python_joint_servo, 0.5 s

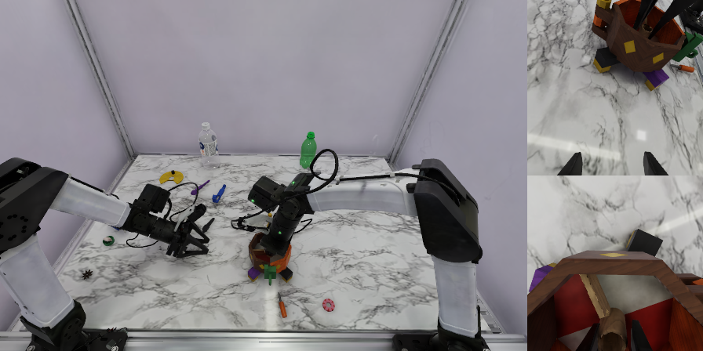R joints 58 116 88 -49 -3 -10, 225 -25 65, 8 22 -97, 93 -38 -1, 20. L joints -20 99 38 -1 56 34, 245 162 53, -4 -87 -50, -93 -16 34, 49. Camera -174 1 659, 77 -1 -64, 0 -100 1
right.servo_j([1.011, 2.027, 1.535, -0.849, -0.054, -0.167])
right.gripper.move(0.020)
left.servo_j([-0.352, 1.729, 0.664, -0.022, 0.985, 0.595])
left.gripper.move(0.049)

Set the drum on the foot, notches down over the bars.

right.servo_j([1.011, 2.017, 1.541, -0.843, -0.052, -0.166])
right.gripper.move(0.007)
